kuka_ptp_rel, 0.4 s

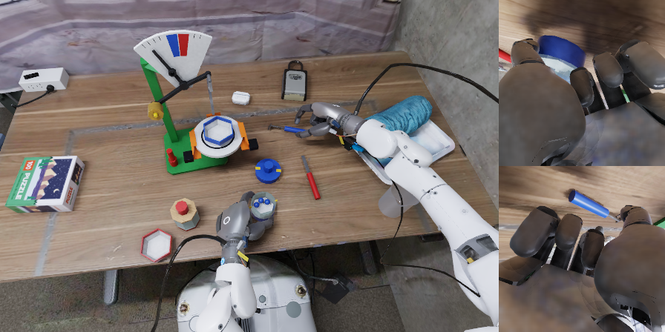R joints -38 -46 -27 -77 -14 10 18, 634 -228 57, 10 54 -83, -98 19 0, 33, tips -45 -144 236, -44 -187 237, -14 -136 142, 7 -136 145, 23 -142 130. L joints 68 19 55 -116 37 48 25, 396 -77 15, 34 -58 -74, 87 50 0, 62, tips -43 129 233, -44 207 234, -12 139 144, 10 141 147, 28 145 133. Camera 98 -4 788, 50 -7 -86, -13 -99 0

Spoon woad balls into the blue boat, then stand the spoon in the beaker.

R: PTP_REL {A1 0.15, A2 0.74, A3 0.38, A4 0.95, A5 -0.32, A6 -1.86, A7 -1.46}
R: GRIP(32.2)
L: GRIP(19.4)
